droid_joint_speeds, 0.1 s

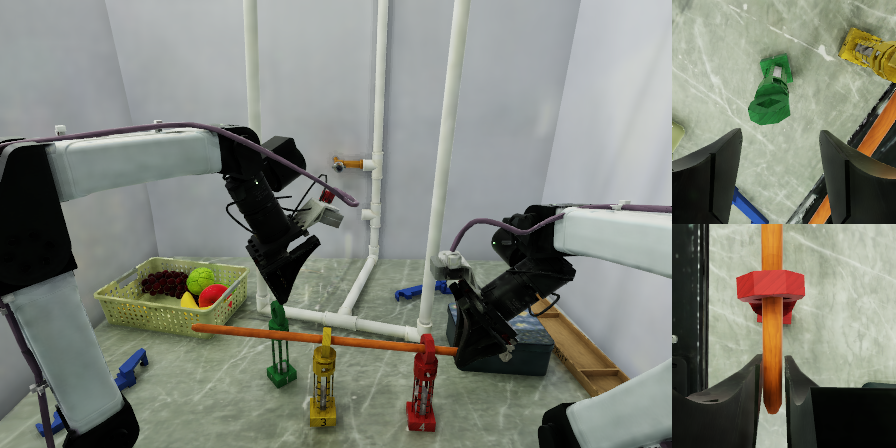R joints 7 61 47 -70 -46 -82, 149 -187 135, -1 72 -69, 100 2 1, 12. L joints -41 86 86 -69 10 22, 224 101 206, 18 -36 -91, -89 -45 0, 56. Camera -321 -11 520, 94 3 -35, 3 -100 0

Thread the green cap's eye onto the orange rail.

[0.00, 0.00, 0.00, 0.00, 0.00, 0.00, 1.00, 0.02, 0.01, -0.10, 0.05, -0.05, -0.09, 0.36]
